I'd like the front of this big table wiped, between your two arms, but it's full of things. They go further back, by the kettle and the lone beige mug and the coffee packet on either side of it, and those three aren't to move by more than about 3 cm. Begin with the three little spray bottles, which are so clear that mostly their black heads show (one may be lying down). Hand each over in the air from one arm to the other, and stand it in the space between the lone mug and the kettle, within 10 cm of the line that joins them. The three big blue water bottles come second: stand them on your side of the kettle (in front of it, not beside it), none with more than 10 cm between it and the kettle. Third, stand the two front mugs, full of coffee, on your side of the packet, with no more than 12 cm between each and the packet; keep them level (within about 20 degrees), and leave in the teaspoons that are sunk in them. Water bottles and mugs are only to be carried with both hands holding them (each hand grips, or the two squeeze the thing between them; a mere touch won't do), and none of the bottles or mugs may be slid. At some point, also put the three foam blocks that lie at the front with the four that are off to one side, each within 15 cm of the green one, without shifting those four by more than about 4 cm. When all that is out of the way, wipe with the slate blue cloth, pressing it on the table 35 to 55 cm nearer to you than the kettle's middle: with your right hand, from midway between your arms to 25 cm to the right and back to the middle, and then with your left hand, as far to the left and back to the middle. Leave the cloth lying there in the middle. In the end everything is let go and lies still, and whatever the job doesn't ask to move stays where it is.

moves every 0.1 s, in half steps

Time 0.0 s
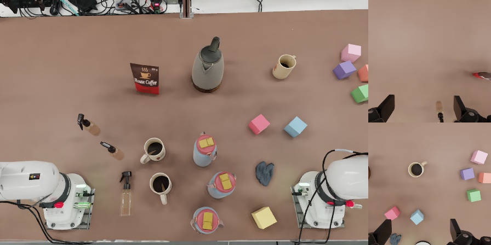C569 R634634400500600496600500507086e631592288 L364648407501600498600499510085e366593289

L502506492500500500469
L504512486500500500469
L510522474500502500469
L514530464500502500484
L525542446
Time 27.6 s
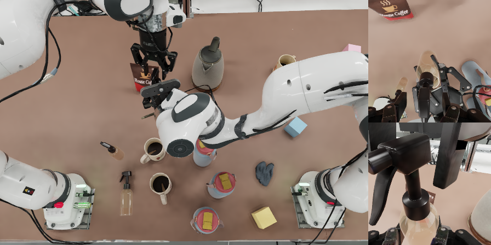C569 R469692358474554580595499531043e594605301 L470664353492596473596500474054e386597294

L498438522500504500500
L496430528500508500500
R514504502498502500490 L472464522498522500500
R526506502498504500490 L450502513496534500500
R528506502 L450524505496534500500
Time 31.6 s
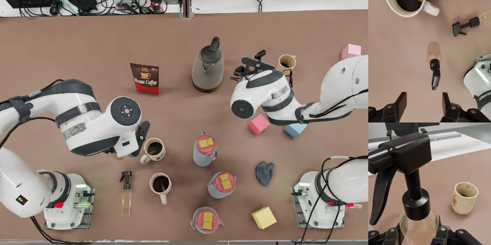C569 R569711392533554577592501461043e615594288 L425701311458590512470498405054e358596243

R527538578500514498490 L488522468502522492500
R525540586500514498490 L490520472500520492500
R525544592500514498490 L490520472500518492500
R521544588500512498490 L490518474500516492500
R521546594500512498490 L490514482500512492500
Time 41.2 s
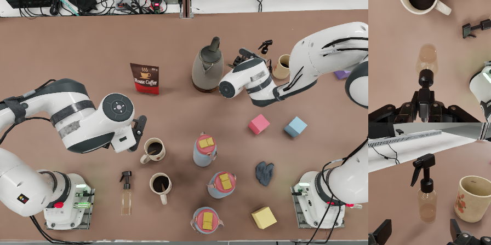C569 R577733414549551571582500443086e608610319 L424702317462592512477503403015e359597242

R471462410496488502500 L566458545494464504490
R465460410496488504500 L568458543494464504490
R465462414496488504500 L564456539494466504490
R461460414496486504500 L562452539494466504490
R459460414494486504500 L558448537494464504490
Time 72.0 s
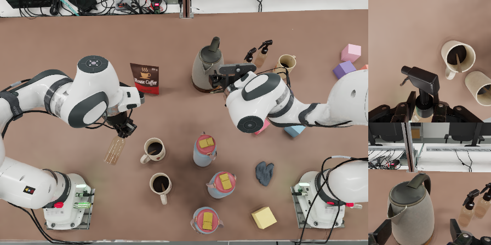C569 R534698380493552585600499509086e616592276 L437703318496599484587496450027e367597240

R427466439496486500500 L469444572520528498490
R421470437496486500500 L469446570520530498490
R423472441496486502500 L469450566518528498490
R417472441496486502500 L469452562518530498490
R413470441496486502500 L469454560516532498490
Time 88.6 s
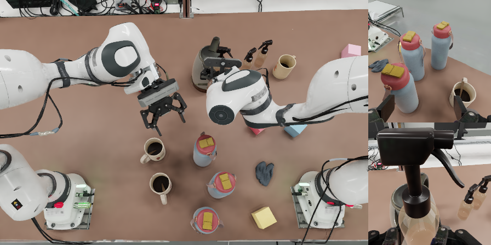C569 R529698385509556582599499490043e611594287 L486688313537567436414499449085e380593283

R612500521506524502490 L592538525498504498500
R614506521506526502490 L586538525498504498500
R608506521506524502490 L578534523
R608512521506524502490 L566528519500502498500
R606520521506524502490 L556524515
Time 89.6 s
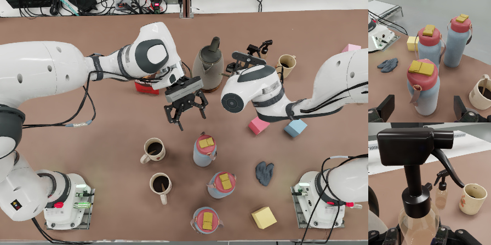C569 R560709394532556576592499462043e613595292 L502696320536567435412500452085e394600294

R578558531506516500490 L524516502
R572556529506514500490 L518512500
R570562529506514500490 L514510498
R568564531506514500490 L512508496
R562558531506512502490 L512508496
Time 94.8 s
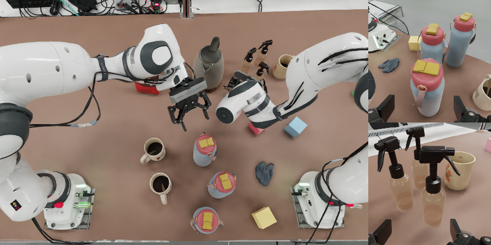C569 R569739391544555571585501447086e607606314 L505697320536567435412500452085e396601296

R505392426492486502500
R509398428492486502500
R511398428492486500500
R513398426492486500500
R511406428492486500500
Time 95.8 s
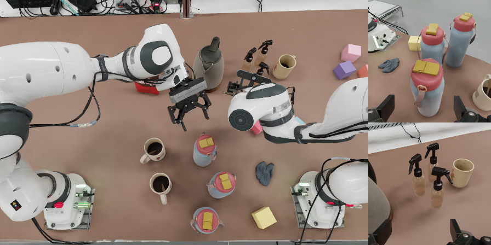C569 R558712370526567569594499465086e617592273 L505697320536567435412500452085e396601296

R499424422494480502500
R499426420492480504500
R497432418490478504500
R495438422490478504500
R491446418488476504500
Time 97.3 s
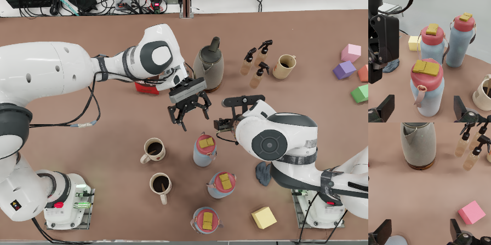C569 R536697326495586550599498513086e642593253 L505697320536567435412500452085e396601296

R469478424482472500500
R463474424482472500500
R461474424480472498500e516502506
R461476428480474496500
R459478430480474494500
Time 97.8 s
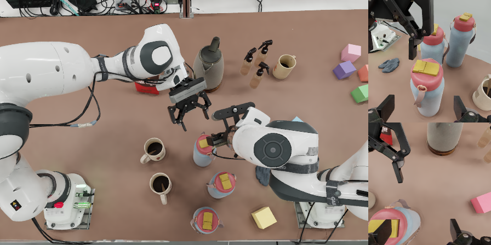C569 R528694312487591540595500530086e644593256 L505697320536567435412500452085e396601296

R461482436482476494500
R461488440482478494500
R469494454484484494500
R474496462486486494500
R478494468486488494500
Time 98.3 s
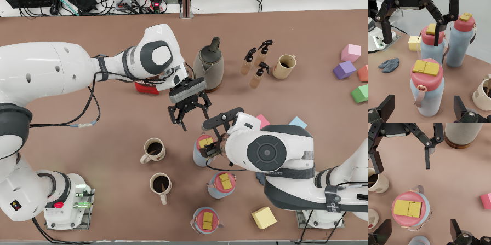C569 R522692303486594532591500541086e642592259 L505697320536567435412500452085e396601296

R482494470488490494500
R484492474488490496500
R488494478490492496500
R490494480490494498500
R492494478490494496500
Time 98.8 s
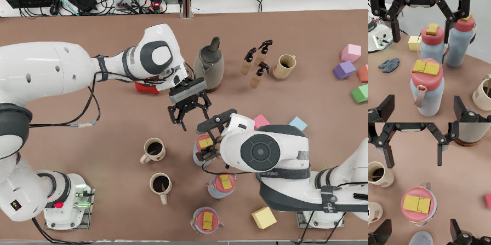C569 R519692301486595529589499545086e640592261 L505697320536567435412500452085e396601296

R490492476490494496500
R490492478490494496500
R492492482490494498500
R496494486492496498500
R500496488492498498500
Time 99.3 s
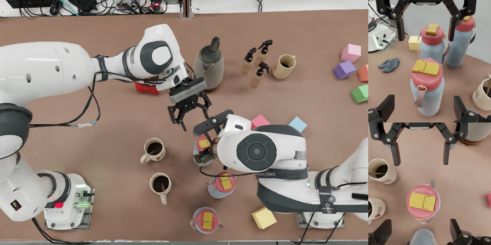C569 R517691299486595527588499547086e638592261 L505697320536567435412500452085e396601296

R502496488494498498500
R502496490494498498500
R502496490494498500500
R502494492
R502496496
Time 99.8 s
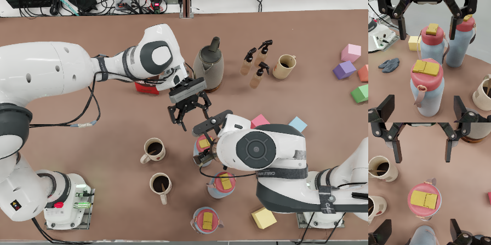C569 R517691298487596525588500548086e638592262 L505697320536567435412500452085e396601296

R502496498
R502498498
R504498500
hold
hold
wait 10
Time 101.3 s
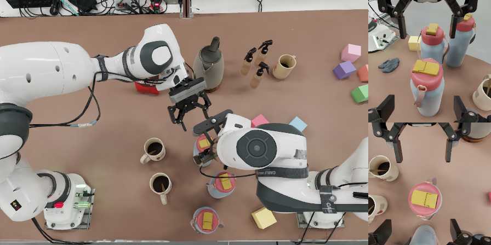C569 R517691298486596524588500548086e639592262 L505697320536567435412500452085e396601296

hold
hold
hold
hold
hold
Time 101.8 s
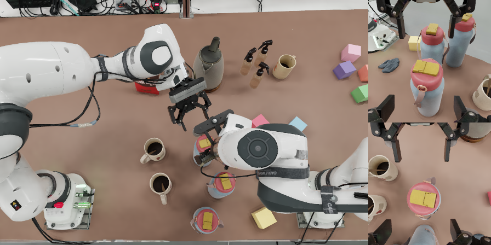C569 R518691298487596525588500548086e639592261 L505697320536567435412500452085e396601296

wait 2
R496506502 L502504496
R496512504 L504508492
R494528508 L510518480
R490544514 L516530468
R486560520 L524540458
R482566524 L528546456
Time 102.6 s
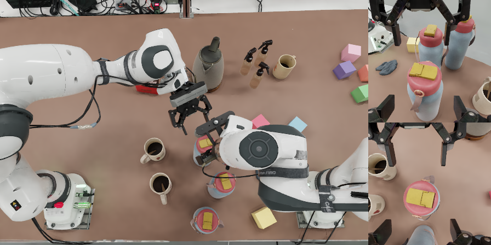C569 R519695298486596524588501548086e639592262 L506700316536566434412499452085e397601295

R480562524 L526544464
R476556524 L524542470
R474550522 L522536478
R476540522 L520530484
R476538520 L518528486
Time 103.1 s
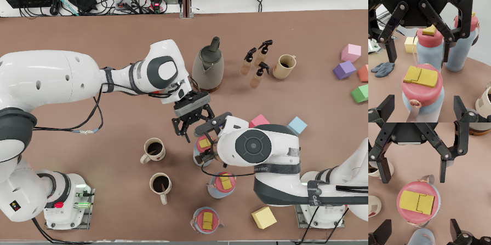C569 R518702300486596522588502548086e634591263 L508704311535566434412499452085e399602295

R478534518 L518526486
R478534518 L518526486
R480532516 L518524488
R478532516 L518526486
R478534516 L518526486
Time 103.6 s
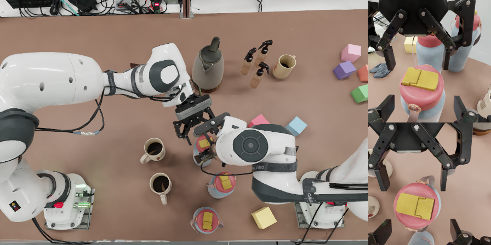C569 R518705301486596522587501548086e632591264 L509706309535566434412499452085e400602295

R478530516 L516524488
R480526514 L514520492
R480522512 L512516496
R480518510 L512514498
R482516510 L510512496
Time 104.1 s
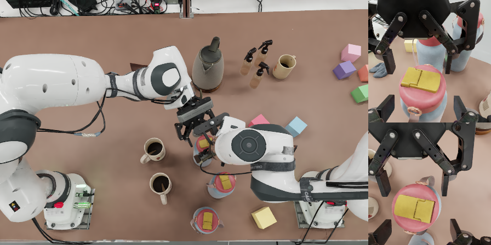C569 R517707301486596523588501548086e631591265 L511708308536567434412500452085e400603295

R482516510 L506508496
R482516508504500498460 L504504498502500502460
R484512506502500498460 L500502502500500500460
R486504504500500498460 L500500502500500500460
R494498506500500498460 L496500500500502502460
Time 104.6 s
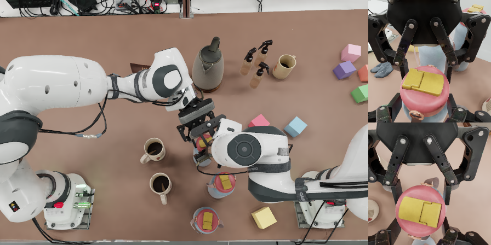C569 R515709301486596524588501548063e628591266 L512709308536567435412501452067e401603295

R500500510500500498460 L496500500500502502460
R500500510500500498460 L496500500500502502460
R500500510500500498460 L496500500500502502460
R500500510 L496500500
R500500510 L496500500
R500500510 L496500500
R500500510 L496500500
R500500510 L496500500
R500500510 L496500500
R500500510 L496500500
R500500510 L496500500
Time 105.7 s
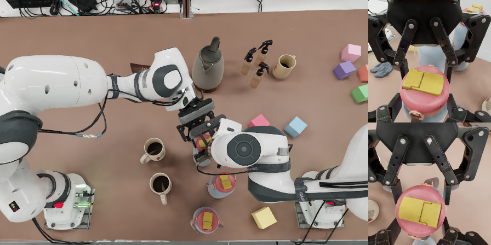C569 R515709301486596524588501548062e628591266 L512709308536567435412500452067e401603295

R502500510
R502500510
R502500508
R504500508
R504500506
R506500506
R506500506
R506500506
R506500506
R506500506
R506500506
R506500506
R506500506
R506500506
R506500506
R506500506
R506500506
R504494508 L502496494
R502490510504498500490 L502490494496500500490
R502474512 L504476492
R500460514506498500490 L504460490
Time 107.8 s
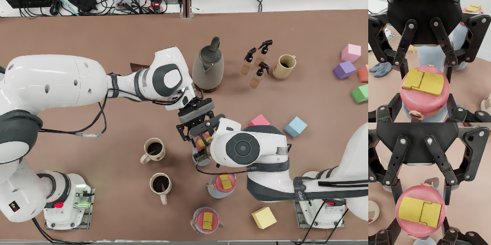C569 R514709302486596524588501548062e627591266 L511709309535567435412500453067e401603295

R500436516508498502490 L506438488494498498490
R500414518508498502490 L510416486494498498490
R512404534508494502490 L520404502494494496490
R523396548508490504490 L532398516496488496490
R537412568506482504490 L546412536496482496490
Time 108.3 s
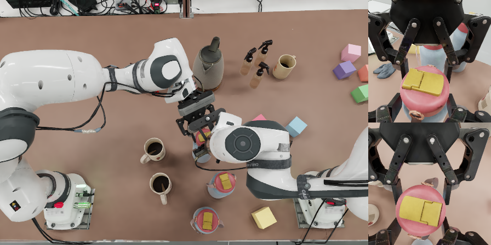C569 R515702306487596527587498548062e630591266 L512702313536567435412500452067e400603296

R547432581504480506490 L555432549496478498490
R543448568502482506490 L554448537494482498490
R551464571500482506490 L562464539494482498490
R557472573498482508490 L568474541494482498490
R553476567498482508490 L566476535494482498490
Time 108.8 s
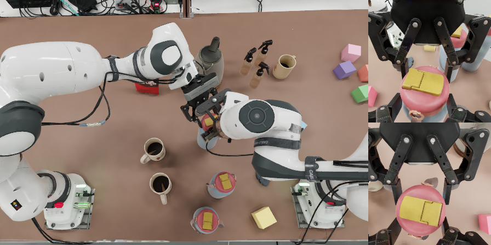C569 R521698319486595526582497557062e635591266 L517698326542568440418500443067e401605299

R555474571500482508490 L570474541494482496490
R557472575500480508490 L572472543494482496490
R551470567500482510490 L566470535494482496490
R551468571500482510490 L568468541492482496490
R553468575500480510490 L570468543492482496490
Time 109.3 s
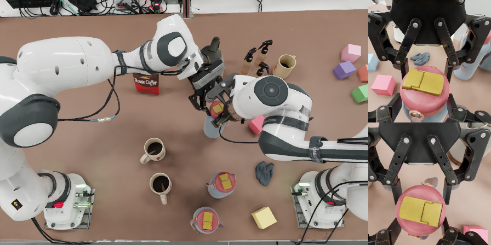C569 R529698333484596524575496566062e639591268 L525699338548568445425500434067e406610305

R547468567500482510490 L564468537492484494490
R549470571500482512490 L566470541492482494490
R549470575500482512490 L568470545492482494490
R543470564500482512490 L564468537494484494490
R545468570500482512490 L566468541494484494490
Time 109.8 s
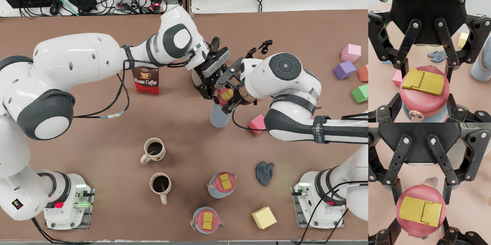C569 R538699346482596521568496573062e641591270 L532699351554568450432500426067e410616310

R547468575500482512490 L566468545494482494490
R539468566500484512490 L560468539494484494490
R539468572500484512490 L562468545494484494490
R539468578500484512490 L561466551494484494490
R529468566500486512490 L552466539496488494490
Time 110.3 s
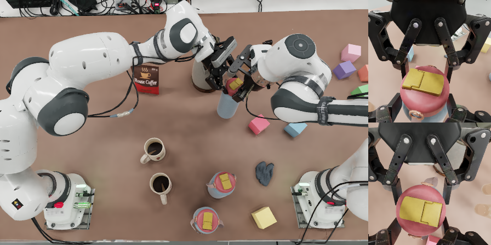C569 R547698358480596519559497581062e643591273 L541699363559567456441499419067e414623314

R525470568500488512490 L550470541496488494490
R523474568500488512490 L548472543498488494490
R517484564500488512490 L542482538498490494490
R511494560500490512490e486498518 L536492536498492494490
R502506546500494510490e478498518 L526504522500496494490
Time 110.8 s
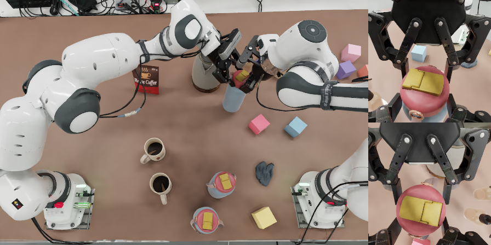C569 R553699366477596516553498585062e643591275 L547700371563566459447498415067e418631318

R496512538500496510490 L520512514
R490514530502498510490 L516512506
R488510526502500510490 L514508502502500494490
R486504522504500510490 L512502498502502494490
R486498518504500512490 L512496496502502494490
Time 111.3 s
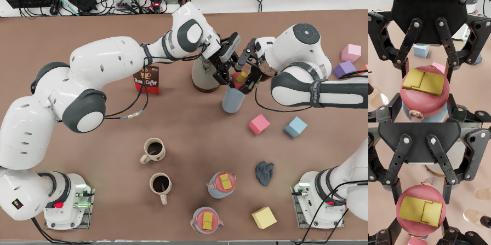C569 R554706368479597515552498585061e638591278 L547707373563567460449497414067e420635320

R486496518504500514490 L512494494502502492490
R486494516504500514490 L512492492502502492490
R486496514504500514490 L512492492502502492490
R486496514504500514490 L512494490502502492490
R486494512502500512490 L512492490502502492490
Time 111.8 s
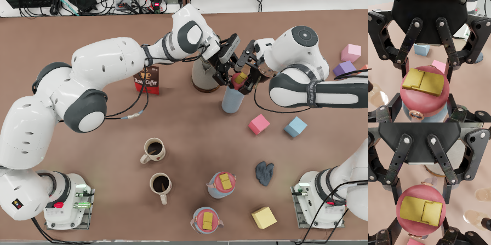C569 R554708369478596515552498586061e636591279 L547709373563567460449497414067e420636320

R488500512502500512490 L514498488502502492490
R488506510502500512490 L514504488502504492490
R488506510502500512490 L514504488502504492490
R488510510502500510490 L514508488502504492490
R488514508502500510490 L514510486504504492490
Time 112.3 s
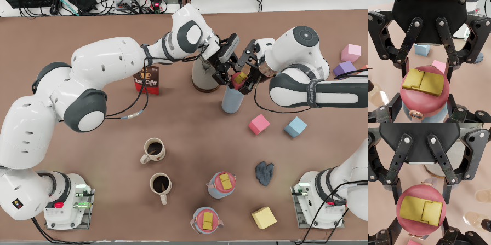C569 R554708369477596516552498586061e637591279 L547709374563567460449497414067e420636320

R490514508502502510490 L516510486504504492490
R490514508502502510490 L516510486504504492490
R490514508502502508490 L516510486504504492490
R490514506500502508490 L516510484504504492490
R490514506500502508490 L516510484504504492490
R490514506500502508490 L516510484504504492490
R490514506500502508490 L516510484504504492490
R490514506500502508490 L516510484504504492490
R496508504500500504525 L508506492502502496518
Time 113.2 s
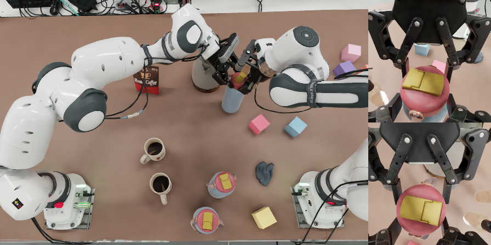C569 R553708370477596516552498586061e636591279 L547709374563567460449497414067e420636320

R500502500500500500525 L500502500500500500518
R500502500500500500525 L500502498500500500518
R500500500500500500518 L502500504502500500515
R496494498500500502506 L504494514504496498500
R492492496 L506488518506496498500
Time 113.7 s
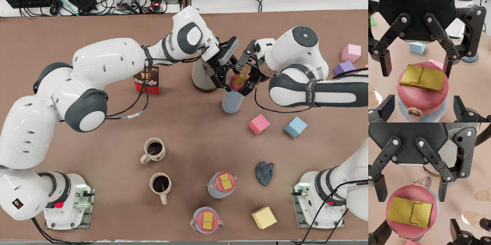C569 R555709370478596516552498585086e636591280 L546711371561566457448493415085e420637321

R492484492 L504480522506496496500
R494478492 L500476524508496496500
R500458488 L486462532506496496500
R504440482 L474452540506496498500
R510410472 L451432547506496498500
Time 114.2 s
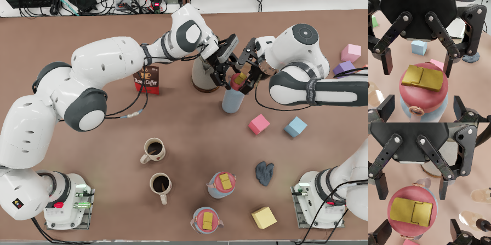C569 R555707372479596517551496586086e637591279 L545709374562566458448494415085e419636321

R514384460 L435416549506496498500
R493398438498500506500 L438408519506496498500
R469422418498498508500 L444410485504496500500
R455454410498498506500 L454424460504496500500
R447478401 L459432436504496500500
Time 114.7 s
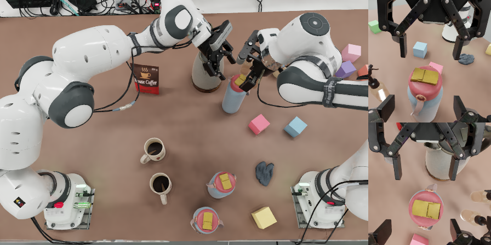C569 R551693365478596517551496586086e643591273 L538696375562566458448495415085e413627319

R445492395496496504500 L461436424504494500500
R449496395496496504500 L465442426506492500500
R453492391496496504500 L465444422506490498500
R455490390496496506500 L465446420506490498500
R461488392496496506500 L465450426506488496500
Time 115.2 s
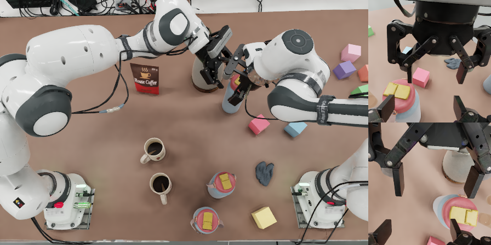C569 R540694352479596516549496587086e642591271 L534687361561567458447495415085e407614310

R465486388496496506500 L465452424504488496500
R469486384496498506500 L463454422504488496500
R475486386496498506500 L463458424504488496500
R479486380496498506500 L463460422504486494500
R485486376496496506500 L463464418504486494500
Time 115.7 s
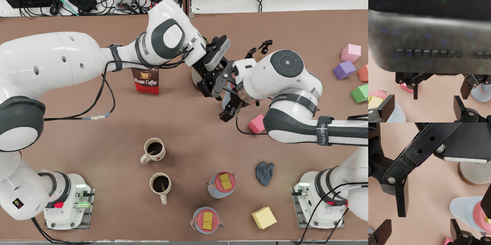C569 R531693337478596516547496588086e643591269 L531681345561568459449495414085e400605300

R491486380496496504500 L461468424506486494500
R497486378494498504500e554514461 L459474420506488496500
R501486376494498504500 L459478420506486496500
R505486380494498506500 L461480424504486494500
R509488376492498506500 L459486424504486494500
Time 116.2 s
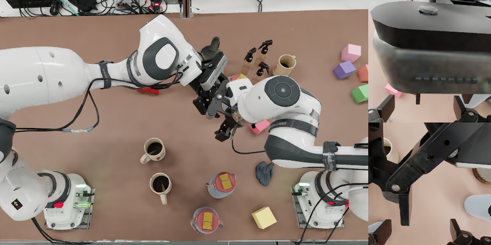C569 R526693320478596517545495589086e645592265 L528679328562568461450495413085e393598290

R515488374492498506500 L457492422506486494500
R519488376490500506500 L459494430506488494500
R525488374490500506500 L457500428506488494500
R529488374490500506500 L457502428506488494500
R533490380492498506500 L459506434508488494500
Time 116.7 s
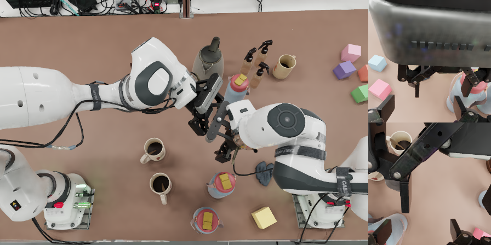C569 R525692303478596516543495590086e650593262 L524681312563568461452494412085e387594281

R537490378492498506500 L459510432508488494500
R543490378492498506500 L457514432508488494500
R545490384492500506500 L457516438508490494500
R549490389492500506500 L457522440510490492500
R551492393492500506500 L457526440510490492500
